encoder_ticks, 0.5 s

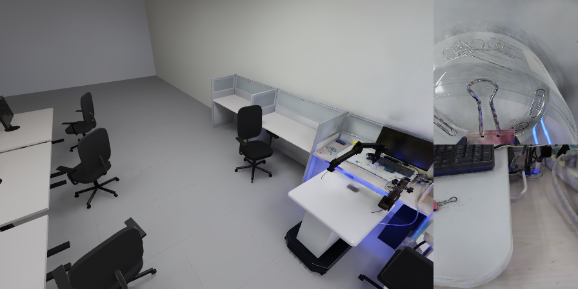R joints 3 2 4 -17 0 6, 235 -295 128, 96 3 -29, 1 -100 -9, 88. L joints -34 135 135 -82 -1 -122, 413 48 113, 9 -4 -100, 100 0 9, 25. Camera -2172 -513 1573, 46 71 -54, 84 -55 0
2085,2069,2093,1851,2052,2112,88,1660,3584,3578,1111,2032,661,25

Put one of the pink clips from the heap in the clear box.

2085,2069,2093,1851,2052,2112,88,1667,3592,3560,1122,2039,674,40
